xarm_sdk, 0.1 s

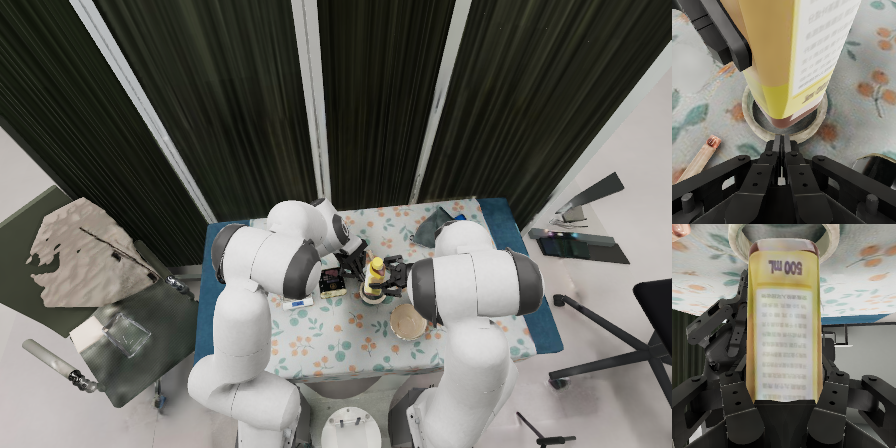R 378 -62 127, 9 94 -33, -100 10 0, 54. L 417 -21 34, -37 -45 -81, -76 65 -1, 1. Camera -116 24 1233, 53 3 -85, 3 -100 -2
right.set_servo_cartesian([377.9, -62.1, 126.9, 179.4, 70.7, -96.2])
right.set_gripper_position(536)
left.set_servo_cartesian([416.9, -21.5, 34.2, -179.0, -35.6, -131.1])
left.set_gripper_position(13)

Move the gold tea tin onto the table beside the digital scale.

right.set_servo_cartesian([379.1, -63.4, 113.9, 179.0, 70.5, -96.3])
right.set_gripper_position(139)
left.set_servo_cartesian([414.7, -20.8, 31.3, -179.0, -35.0, -131.0])
left.set_gripper_position(4)
